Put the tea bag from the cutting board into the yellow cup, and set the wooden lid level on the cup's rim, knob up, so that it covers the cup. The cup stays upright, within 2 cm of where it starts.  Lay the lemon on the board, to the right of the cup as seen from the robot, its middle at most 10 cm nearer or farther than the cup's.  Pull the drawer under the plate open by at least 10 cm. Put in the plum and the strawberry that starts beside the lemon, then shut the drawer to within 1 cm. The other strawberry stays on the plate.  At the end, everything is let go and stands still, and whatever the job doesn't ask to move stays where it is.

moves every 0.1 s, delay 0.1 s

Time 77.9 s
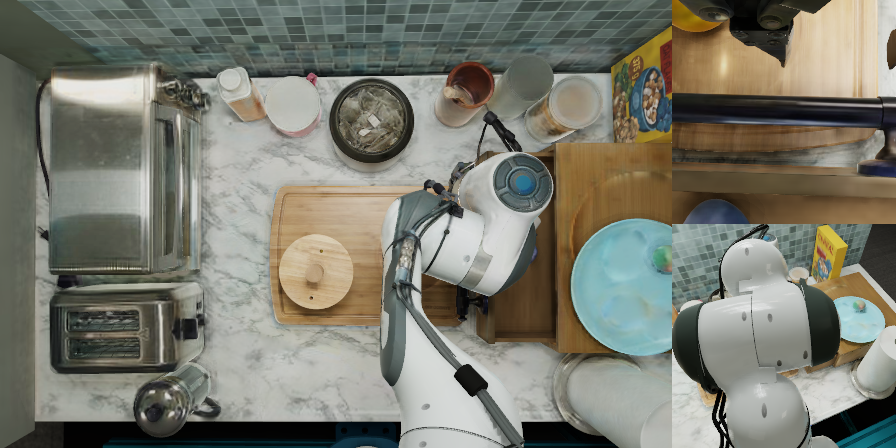C586 R541737266498600498502498400058e511609166

R503534492502502498500
R514534496502502498500
R525525499502502498500
R532517501
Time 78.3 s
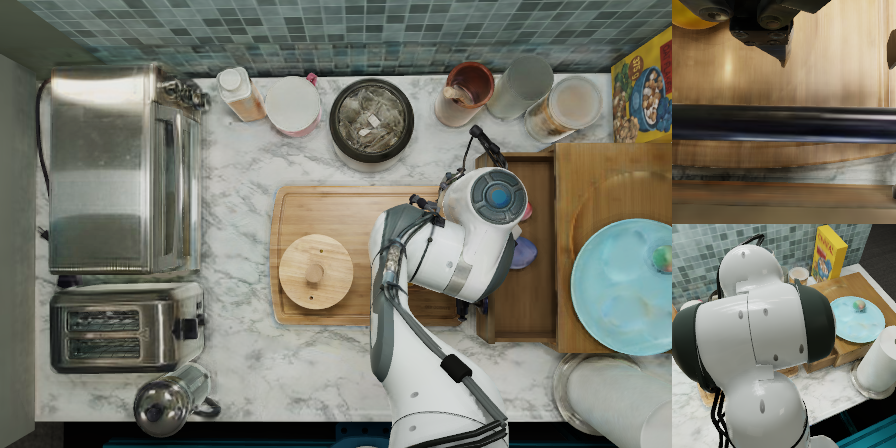C586 R541746263499600498501498400058e511610167

R543509503
R552504505
R561503507
R568504507
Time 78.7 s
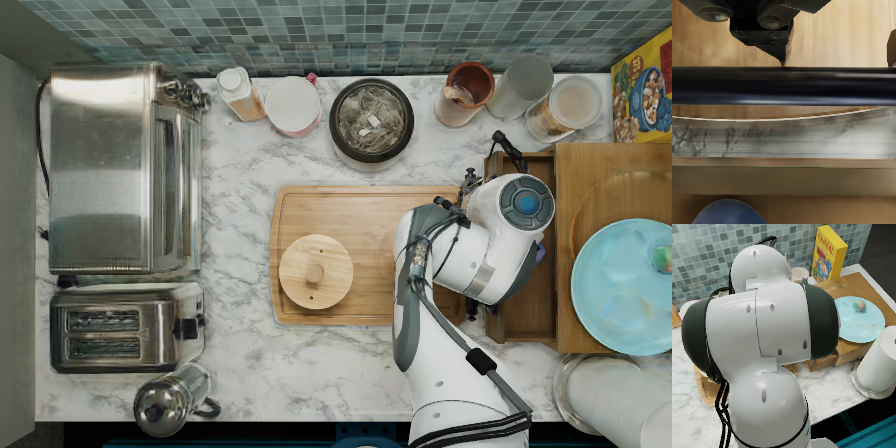C586 R552748262499600499500499400058e514612169

R565504507
R560504506
R545504506
R533504506
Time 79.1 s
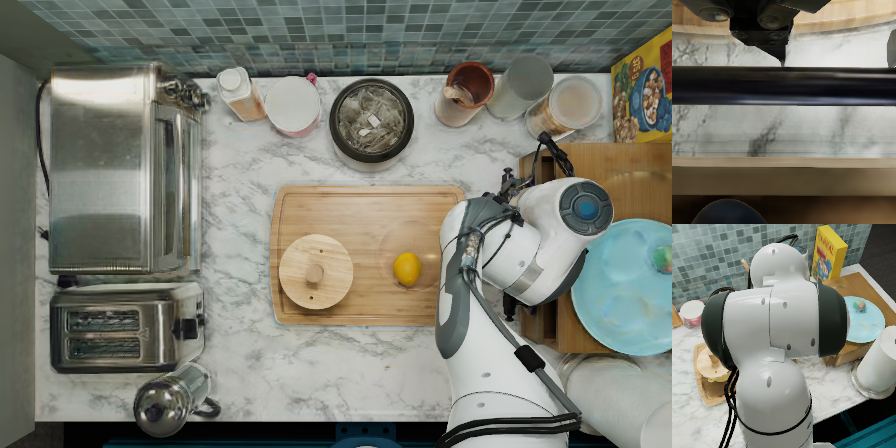C586 R570748262500600500499500400058e520615172

R521504506
R514504506
R509504506
R507504505
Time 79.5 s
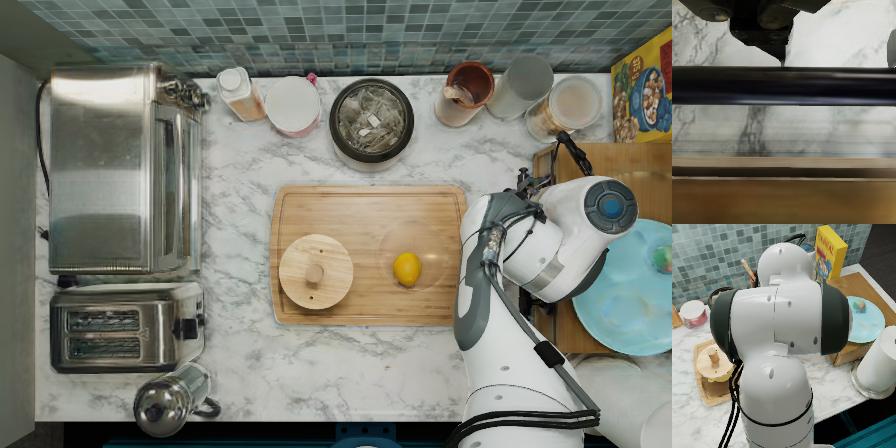C586 R576748262500600500500500400058e522617173

R506504504
R505504504
R505503503
R505503503
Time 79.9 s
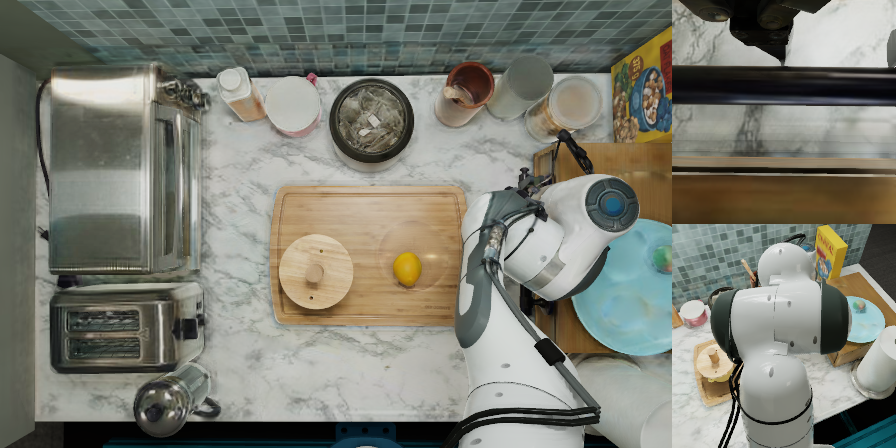C586 R576749263500600500500500400058e522617174

R504503502
R503502501
hold
hold
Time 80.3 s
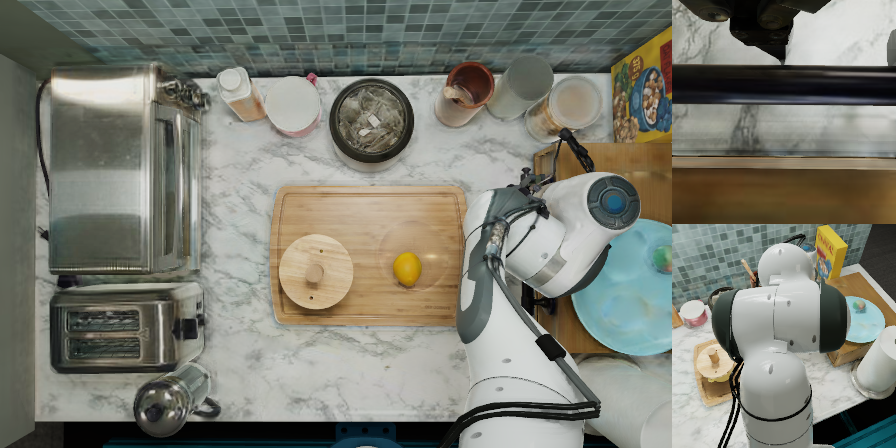C586 R577749263500600500500500400058e522618175

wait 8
R492493500
R482487500
R476467500
R469448499
R467432496
R468423493
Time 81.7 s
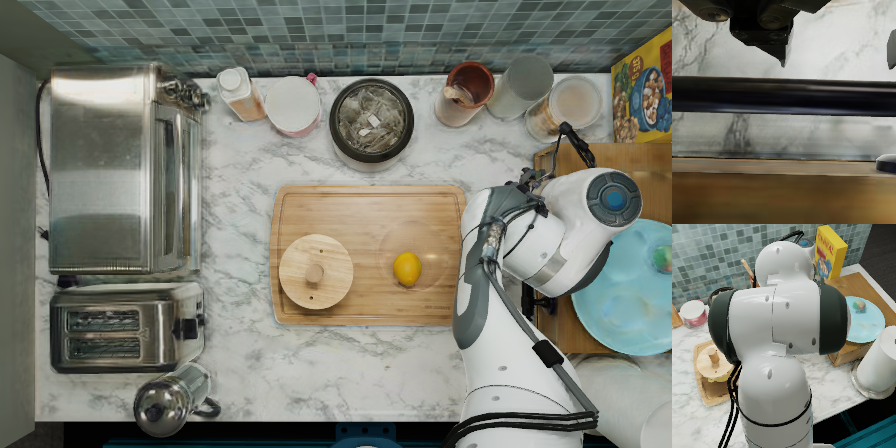C586 R575743265501600501501501400058e521616172

R473434490
R477449489498502501500
R481472488497502501500
R483488490497502501500
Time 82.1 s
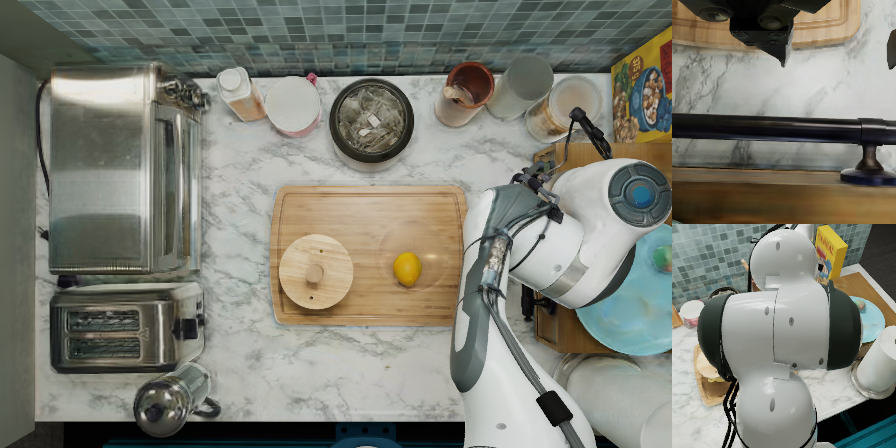C586 R572724266500600502502502400058e518610164

R485497491497503500500
R485500492497503500500
R485500493497502500500
R484500493497502500500
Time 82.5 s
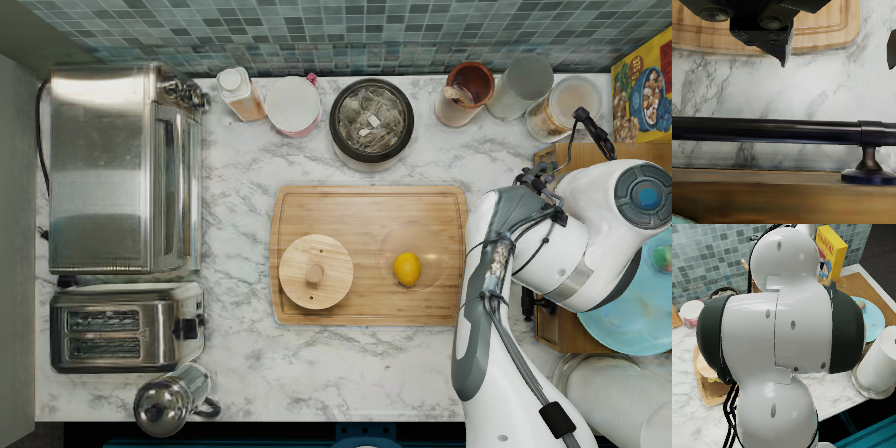C586 R571722265500600502502502400058e518609163

R486499494
R490499494
R495498494
R498498495
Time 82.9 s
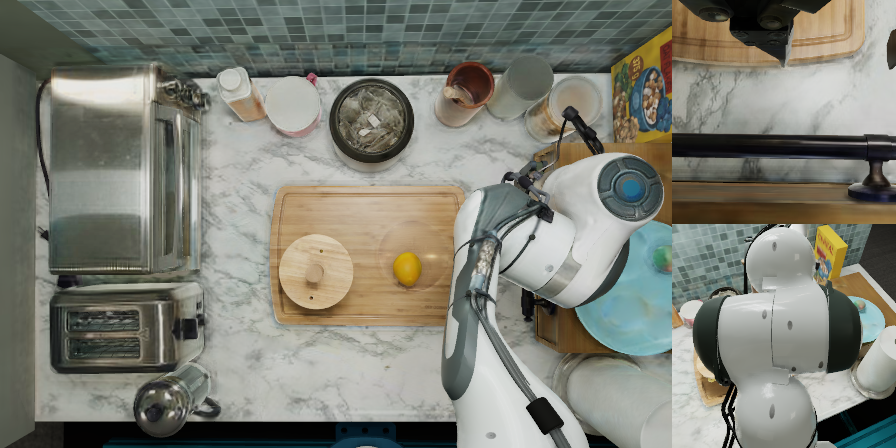C586 R568722264501600500500500400058e517609163

R500498496
R500498498
hold
hold
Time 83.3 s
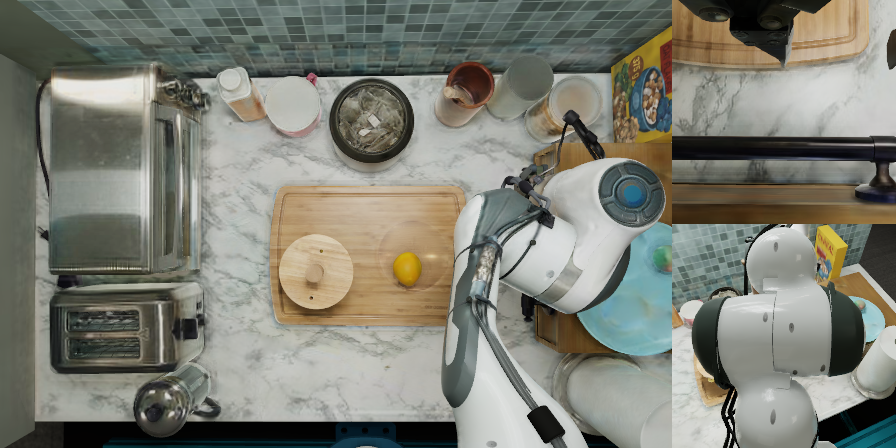C586 R568722263500600500500500400058e517608162

hold
R500501502
R500501502
R500501502
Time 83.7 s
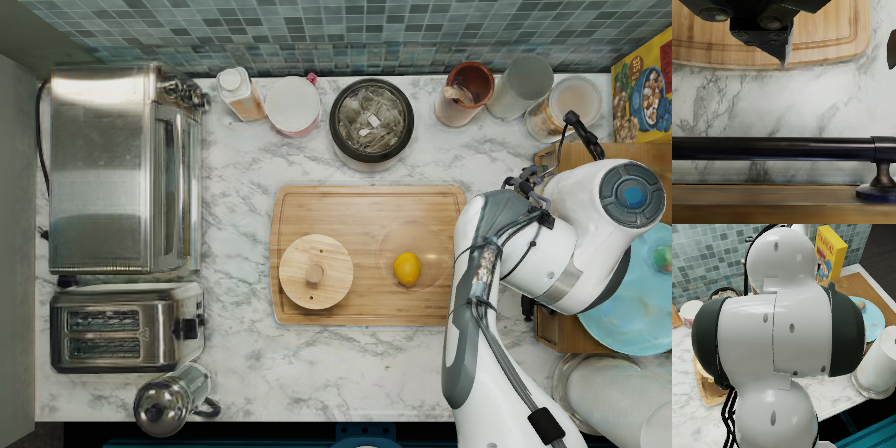C586 R568722263500600500500500400058e517608162

R500501502
R500501502
R500501502
R501501502
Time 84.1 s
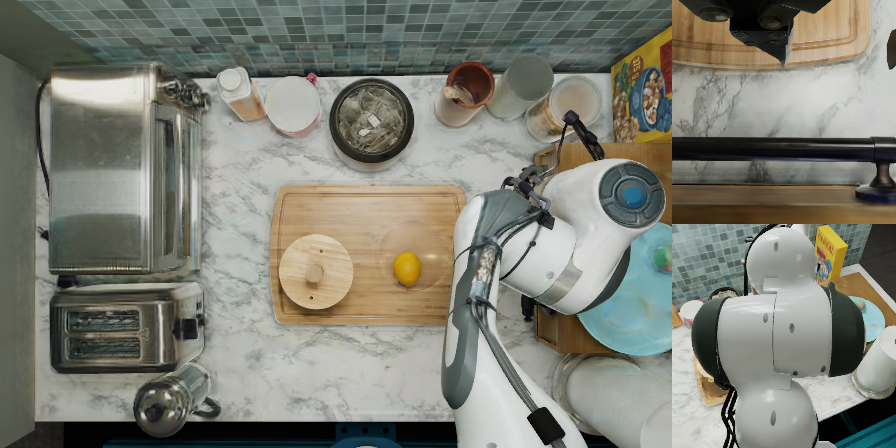C586 R568722263500600500500500400058e517608162

R501501501
R501501501
R501501501
R501501501
